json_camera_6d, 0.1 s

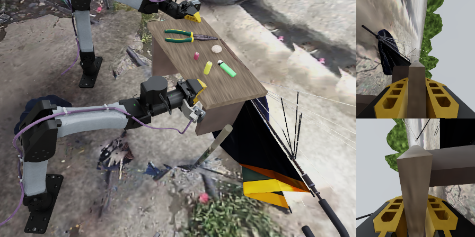R 79 -96 770, 87 -34 35, -14 51 85, 22. L 77 -384 942, 81 55 -18, 16 -51 -85, 22. Camera 843, -4 -53 -85
{"right": {"position": [0.079, -0.096, 0.770], "rotation": [0.468, 0.788, -0.399, -0.141, 0.512, 0.847], "gripper": 0.022}, "left": {"position": [0.077, -0.384, 0.942], "rotation": [0.559, -0.661, 0.501, 0.158, -0.509, -0.846], "gripper": 0.022}}

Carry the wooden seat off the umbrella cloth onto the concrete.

{"right": {"position": [0.076, -0.112, 0.742], "rotation": [0.474, 0.767, -0.432, -0.035, 0.507, 0.861], "gripper": 0.000}, "left": {"position": [0.076, -0.403, 0.911], "rotation": [0.570, -0.701, 0.428, 0.038, -0.499, -0.866], "gripper": 0.000}}
